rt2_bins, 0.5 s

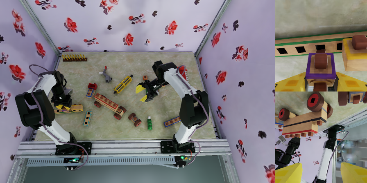R 251 -79 187, -30 76 -57, -91 -41 -7, 48. L 232 381 66, -31 4 -95, -5 -100 -3, 31. Camera -121 -44 912, 48 -3 -88, -2 -100 2

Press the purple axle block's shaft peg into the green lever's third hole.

0 128 128 128 128 128 128 124 128 128 128 128 128 128 255
